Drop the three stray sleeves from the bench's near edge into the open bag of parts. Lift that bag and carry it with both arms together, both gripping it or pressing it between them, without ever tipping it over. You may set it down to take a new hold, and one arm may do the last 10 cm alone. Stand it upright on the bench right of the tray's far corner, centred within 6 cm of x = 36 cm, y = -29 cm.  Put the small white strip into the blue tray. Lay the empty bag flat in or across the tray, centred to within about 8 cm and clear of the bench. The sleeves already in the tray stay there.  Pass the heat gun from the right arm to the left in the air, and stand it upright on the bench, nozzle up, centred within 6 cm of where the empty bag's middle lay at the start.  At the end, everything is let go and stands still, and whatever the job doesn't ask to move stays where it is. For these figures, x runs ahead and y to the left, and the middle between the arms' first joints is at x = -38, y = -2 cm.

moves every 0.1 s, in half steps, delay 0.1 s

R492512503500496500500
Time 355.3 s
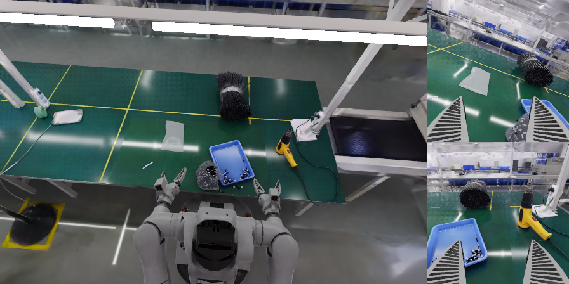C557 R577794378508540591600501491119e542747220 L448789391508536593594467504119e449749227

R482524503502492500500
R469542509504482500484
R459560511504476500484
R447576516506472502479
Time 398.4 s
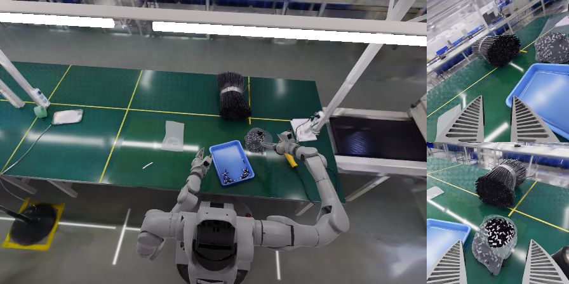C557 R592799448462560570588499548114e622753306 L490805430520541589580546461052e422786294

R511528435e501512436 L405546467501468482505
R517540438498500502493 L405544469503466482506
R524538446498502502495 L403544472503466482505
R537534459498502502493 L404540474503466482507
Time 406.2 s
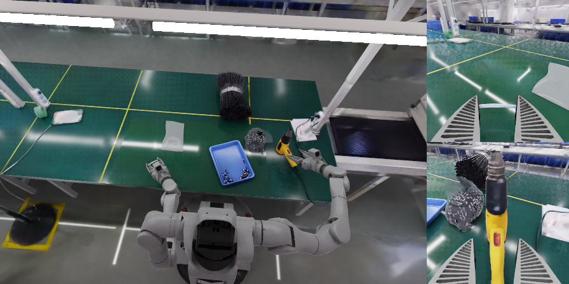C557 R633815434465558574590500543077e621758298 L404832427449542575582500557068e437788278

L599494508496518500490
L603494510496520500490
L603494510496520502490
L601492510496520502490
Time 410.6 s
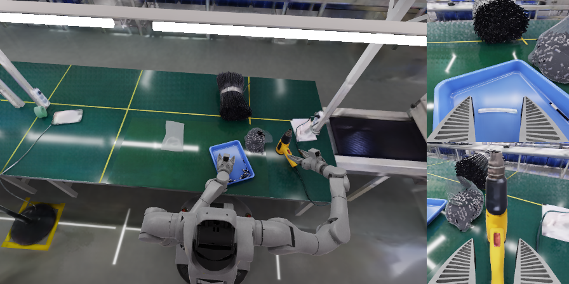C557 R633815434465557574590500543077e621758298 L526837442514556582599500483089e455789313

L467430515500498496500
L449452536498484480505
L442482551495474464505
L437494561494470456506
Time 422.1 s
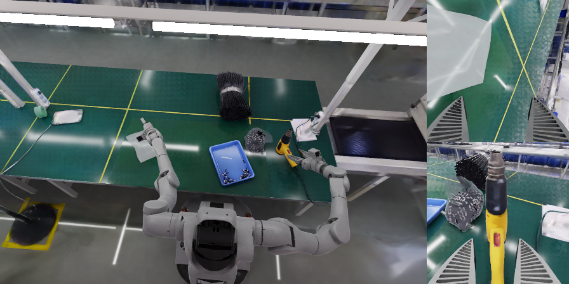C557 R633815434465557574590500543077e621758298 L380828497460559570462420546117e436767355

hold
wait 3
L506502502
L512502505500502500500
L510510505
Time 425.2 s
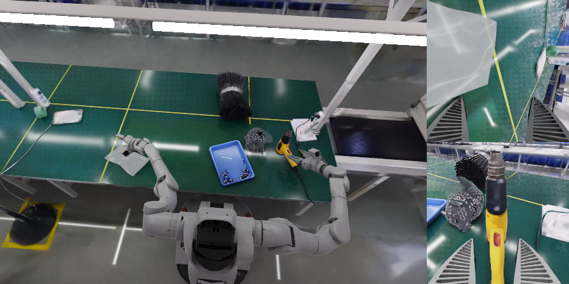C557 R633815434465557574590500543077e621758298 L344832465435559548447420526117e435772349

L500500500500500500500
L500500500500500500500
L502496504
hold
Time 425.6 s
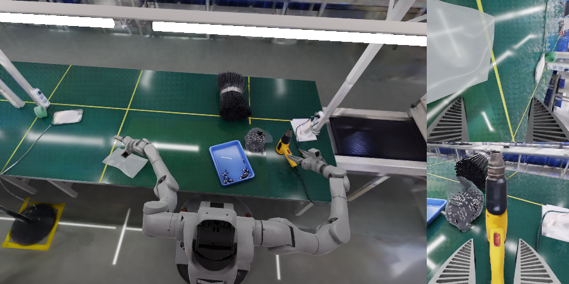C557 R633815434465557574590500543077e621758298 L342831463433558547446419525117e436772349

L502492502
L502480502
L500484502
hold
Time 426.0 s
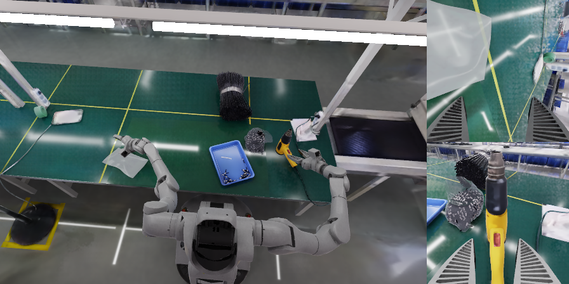C557 R633815434465557574590500543077e621758298 L342829463434558547446419524117e436772349

hold
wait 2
L525500492
L547500482500498500500
L564504471498494500500
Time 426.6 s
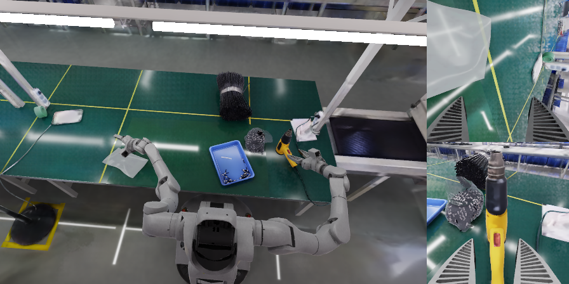C557 R633815434465557574590500543077e621758298 L345828462433558547446419524117e438774348

L567506465498494498500
L548506476
L519516486
L502522494e481504493
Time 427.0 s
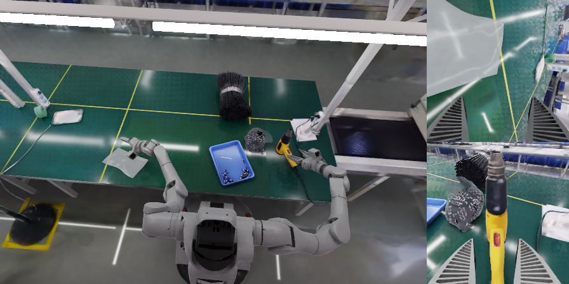C557 R633815434465557574590500543077e621758298 L355828457433559545445420524117e446777344

L498520496e475502494
L489516489
L491510491
L495506490
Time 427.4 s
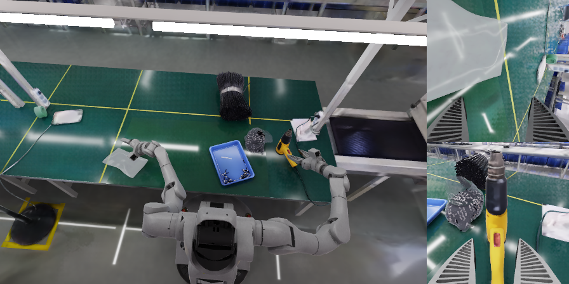C557 R633815434465557574590500543077e621758298 L355831457433559545445420524117e444778343

L493504483
L492502479e482516473
L494506474500506498500e478524456
L480504455500508500500
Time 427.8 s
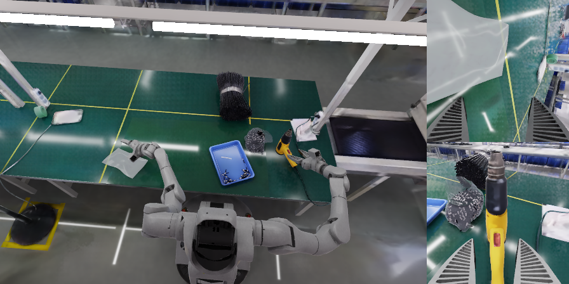C557 R633815434465557574590500543077e621758298 L355831454433559545445420524117e443780339

L484504455500512502500
L486506455500514500500
L486508453498512500500
L482508449498512500500
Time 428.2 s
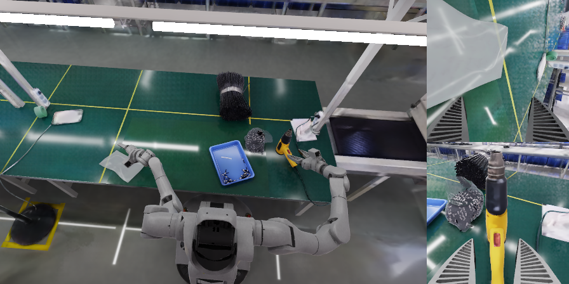C557 R633815434465557574590500543077e621758298 L352831446437558551448419528117e440785327

L484508453500512500500e470516430
L480506451500512500500
L478506454498512500500
L481502459498512500500
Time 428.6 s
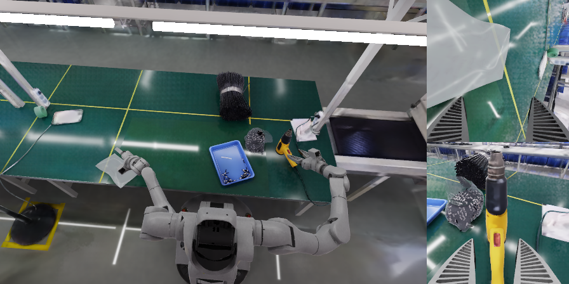C557 R633815434465557574590500543077e621758298 L349832437441559556450420532117e435788314

L490502475498510500500
L490500481500508502500
L493500483500506500500
L493500487
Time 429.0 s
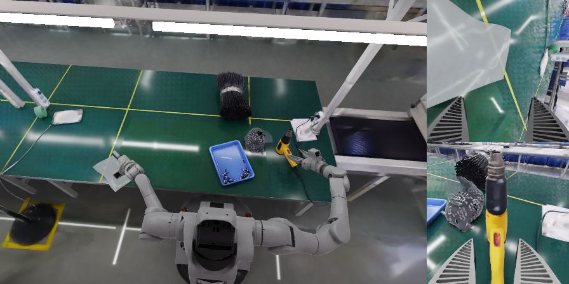C557 R633815434465557574590500543077e621758298 L347832432445559559452420536117e432789307

L498496498
L502494506
L505482510
L507470511
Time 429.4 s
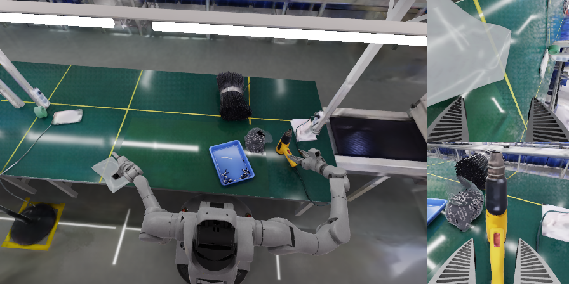C557 R633815434465557574590500543077e621758298 L346832430445560559452420537117e431789305

L503474510
L498486504
L496494502
L496496502
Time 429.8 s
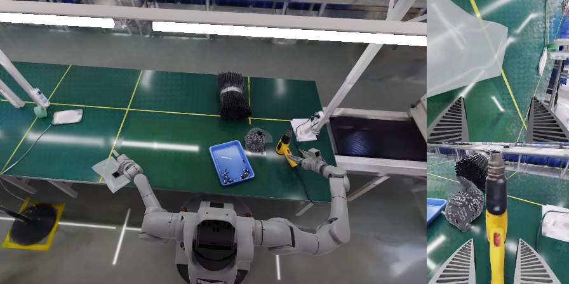C557 R633815434465557574590500543077e621758298 L347829432446560559452420537117e431789306

L496496502
L498496500
hold
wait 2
L499480490502500500488
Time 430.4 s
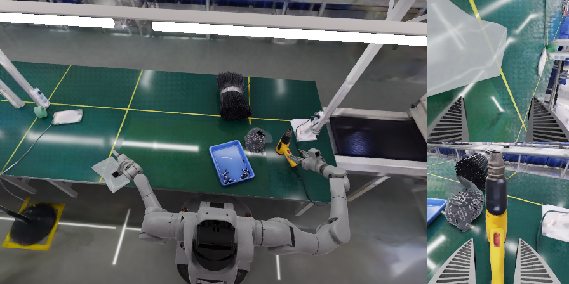C557 R633815434465557574590500543077e621758298 L347828432446559559452420536117e431789306

L498462478502500500488
L496454448502502502472
L498454428502504504479
L503478432507508507488
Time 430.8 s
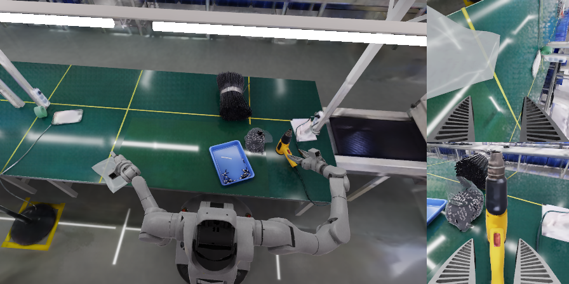C557 R633815434465557574590500543077e621758298 L346820425445557560453419535085e431789300

L506500445511512509500
L506512447509512509494
L506512447509512509495
L506514445511512511494
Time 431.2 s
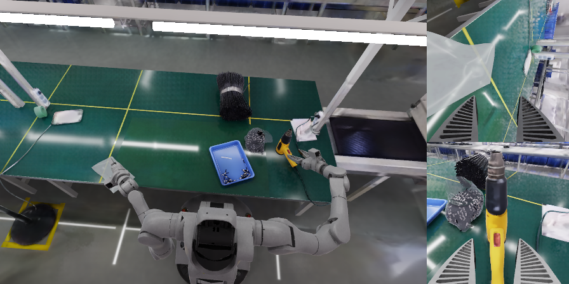C557 R633815434465557574590500543077e621758298 L346817415445549568461413531075e433788283

L505516439511512511500
L507518437509512509494e496464404
L505516437509512509500e489458409
L503518440509512511494
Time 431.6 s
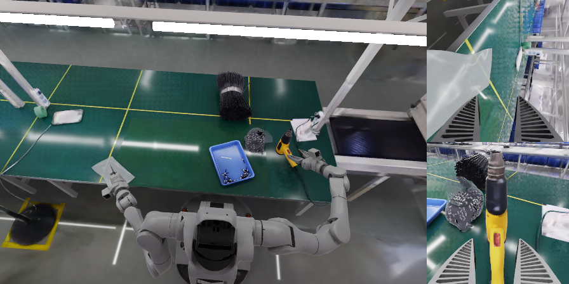C557 R633815434465557574590500543077e621758298 L346818404447538576470408525067e435783266

L503522442509512509500
L505524443509512509494
L505520443511512509500
L506524445511510507494e480462453
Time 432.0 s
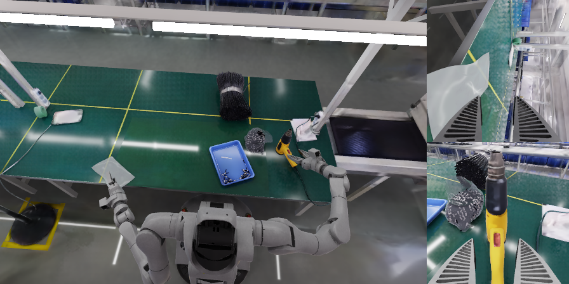C557 R633815434465557574590500543077e621758298 L345820394451527583480404519059e434776253

L506526445509510507500e475464462
L504524448507510507495
L502522448509510507500
L502530450511510509494
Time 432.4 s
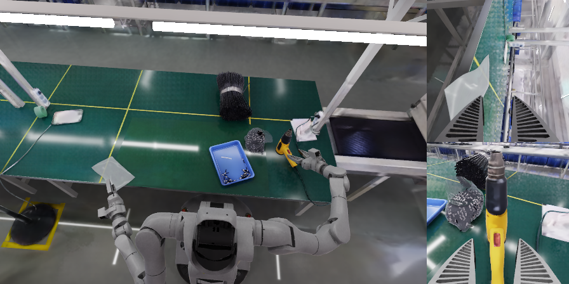C557 R633815434465557574590500543077e621758298 L346823384455517587488402513051e430771247

L502540450509510509500
L502542454509512509494
L502540456511512509500
L504542472508508505500
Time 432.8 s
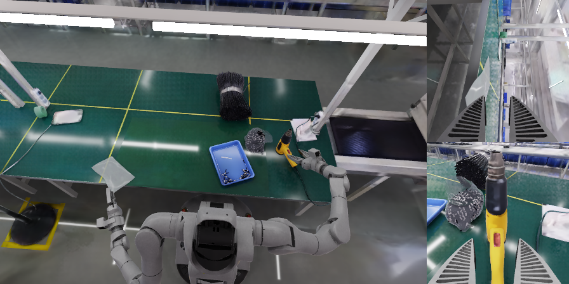C557 R633815434465557574590500543077e621758298 L346830374460507591496400506043e425769248

L505542490504506502500
L504540498504504502500
L502540496504504502500
L502538504
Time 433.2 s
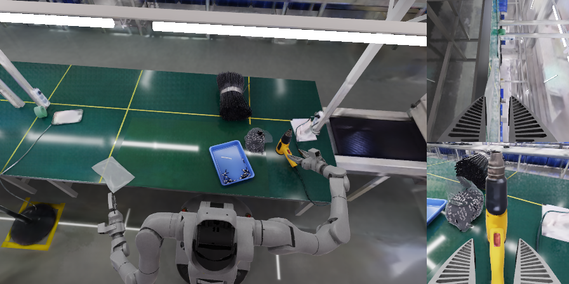C557 R633815434465557574590500543077e621758298 L346839370463503593499400503042e418771254

L501534512
L503518512
L502504506
hold
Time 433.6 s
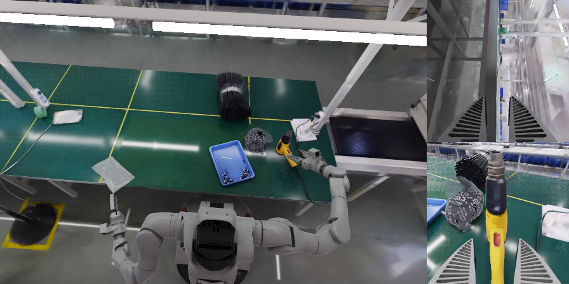C557 R633815434465557574590500543077e621758298 L346844371463502593500400502042e415773260

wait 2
L497500514502500500494
L492500529502500500494
L489498541502500500492
L489500541
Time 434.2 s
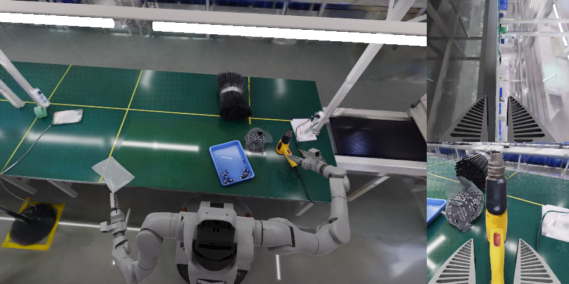C557 R633815434465557574590500543077e621758298 L345844375464501593499400501034e414774262

L487500535498500500491
L486500529498500500494
L486498525500498500490
L486500525500498500493
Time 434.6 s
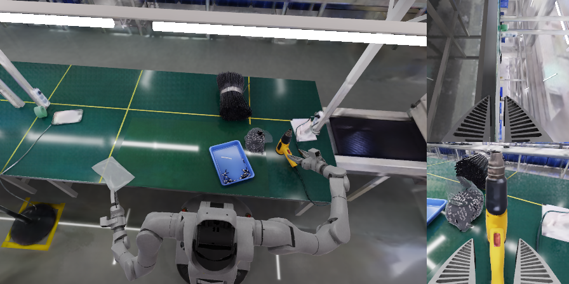C557 R633815434465557574590500543077e621758298 L344844382464502593499400502022e413775266

L489500515500498500480
L492498505500498500484
L496500498
L496498498
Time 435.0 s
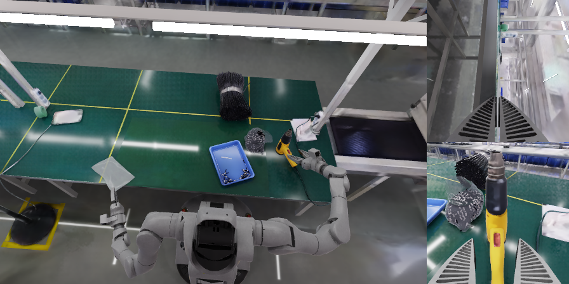C557 R633815434465557574590500543077e621758298 L343844385464502593499400502004e412776268

L496500496
L494500496
L496482496
L496466498
L500438496
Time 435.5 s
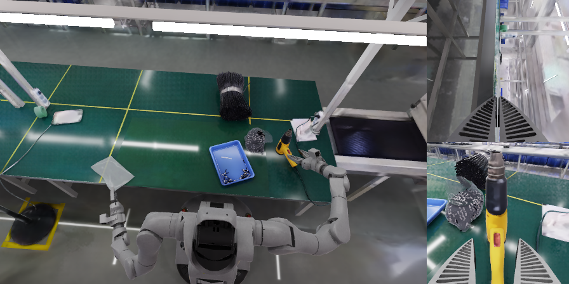C557 R633815434465557574590500543077e621758298 L342842385463502593499400502003e413775266

L500418494
L502446494
L504486494
L502502496
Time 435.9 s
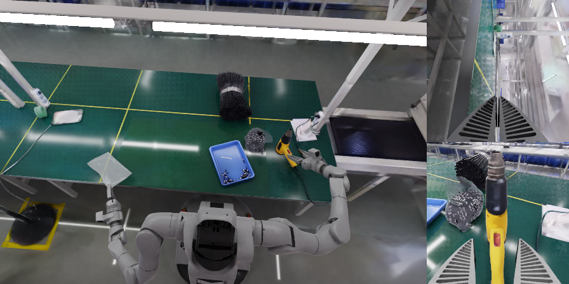C557 R633815434465557574590500543077e621758298 L342830385463502593499400502003e417773258

hold
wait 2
L512498501500504500498
L522498504500506500498
L531496508500508500498
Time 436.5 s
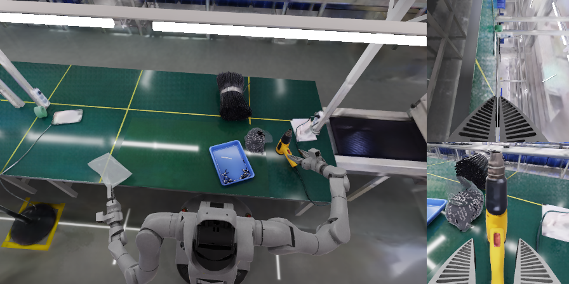C557 R633815434465557574590500543077e621758298 L343831384464502593499400502003e417773257

L535496509500510500498
L555496510500514500498
L571494514500516500498
L596492518500522500498
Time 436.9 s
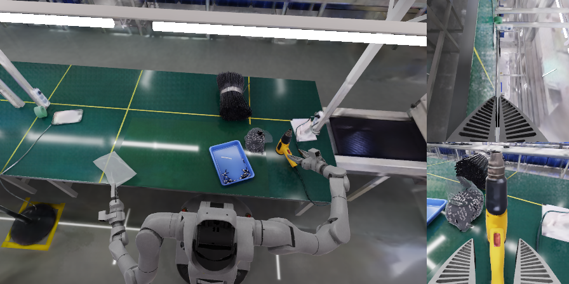C557 R633815434465557574590500543077e621758298 L351830386470502595499400502003e417772255

L612494519500526500498
L618492519498528500498
L618490519498528500498
L618492519498528500498
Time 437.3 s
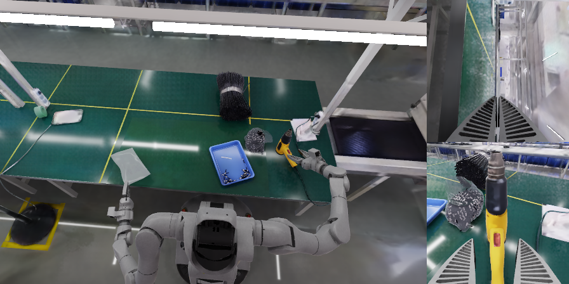C557 R633815434465557574590500543077e621758298 L372828390486502599500400502003e418770252

L618494519498528500498
L618492519498528502498
L618492521498528502498
L618492521498530500498
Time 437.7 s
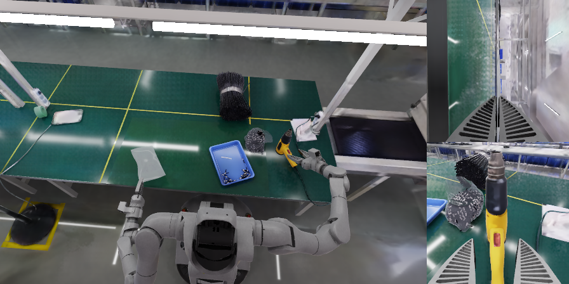C557 R633815434465557574590500543077e621758298 L395826394504503600501400503003e418768251

L620492518498530500498
L618492519498528500498e501508508
L618490519500528500498e503510512
L620488520500528500498
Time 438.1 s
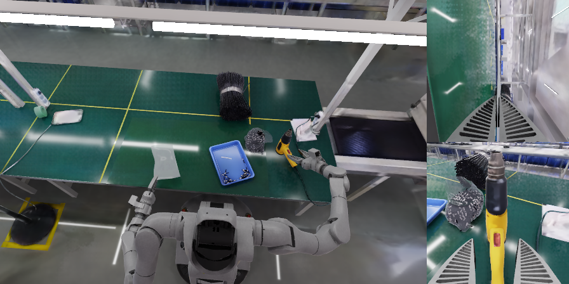C557 R633815434465557574590500543077e621758298 L418824398523504597502400504003e417769252

L618488521500528502498
L618488521500528502498
L618488523500530500498
L616488523500530500498
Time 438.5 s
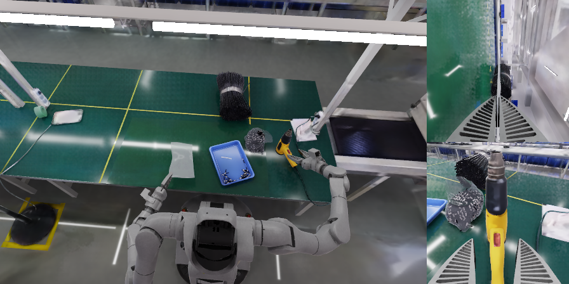C557 R633815434465557574590500543077e621758298 L441823402541505591502400504003e416771256

L616488521500528502498
L616486521500528502498
L616486521500528502498
L614486521500528502498
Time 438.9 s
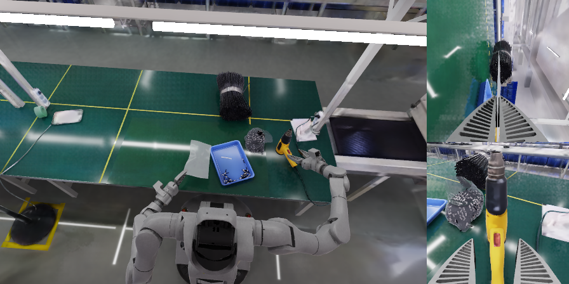C557 R633815434465557574590500543077e621758298 L464821406557505582503400505003e414775264

L614486521500528502498
L614486521500528502498
L612488521500528500498
L596490520500528500498
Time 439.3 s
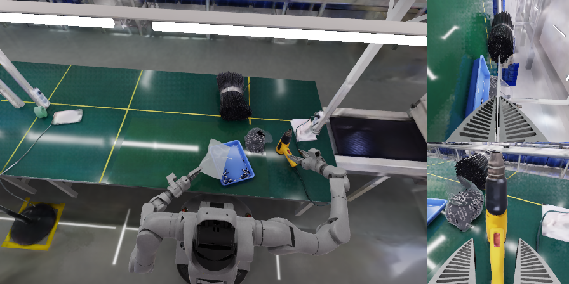C557 R633815434465557574590500543077e621758298 L488819410572507570505400505003e414779276

L580492520500530502498e501518590
L564502519500518502498
L558512517498508504498
L543528517496502506498
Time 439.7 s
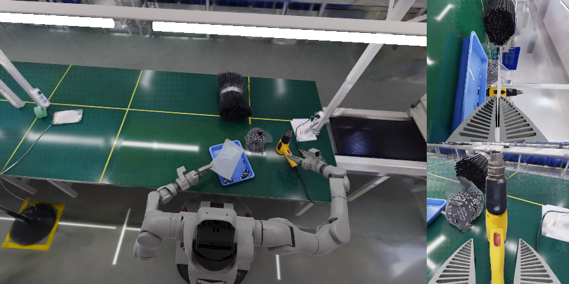C557 R633815434465557574590500543077e621758298 L503819413581507558506400505003e415783289

L530540522497500508498
L522540518496498506498
L515536517496498506498
L509522509
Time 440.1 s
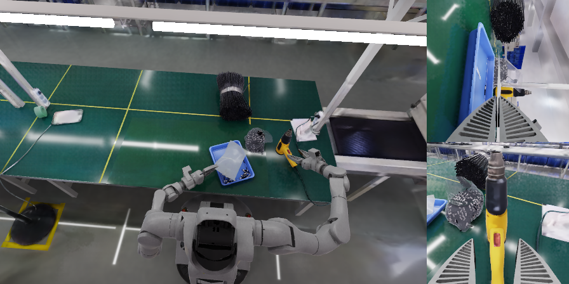C557 R633815434465557574590500543077e621758298 L510826416581512558510401507003e419785293

L502508506
L500504502
L500504502
L500504500
L500504500
L500504500
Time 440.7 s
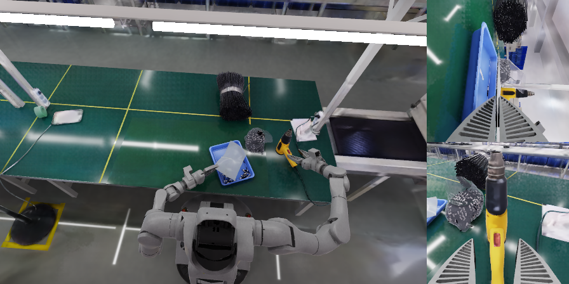C557 R633815434465557574590500543077e621758298 L510827417581514558511401508003e419785294

hold
hold
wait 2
L500500500500500500514
L500500500500500500510
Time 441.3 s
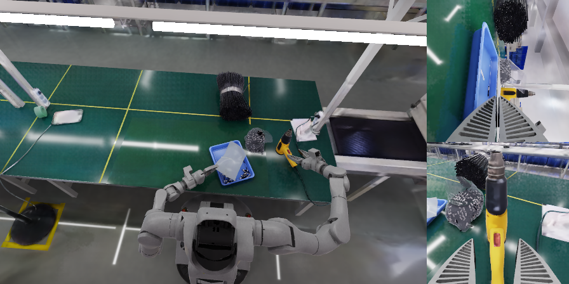C557 R633815434465557574590500543077e621758298 L510828417581514558511401508004e419785294

L498500500500500500519
L498500500500500500512
L498500500500500500519
L498500498500500500514
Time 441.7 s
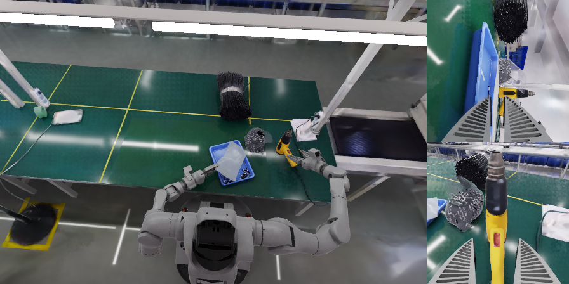C557 R633815434465557574590500543077e621758298 L510828417581514558511401508026e419785294

L498500498500500500517
L498500498500500500511
L483500487500500500506
L468500476
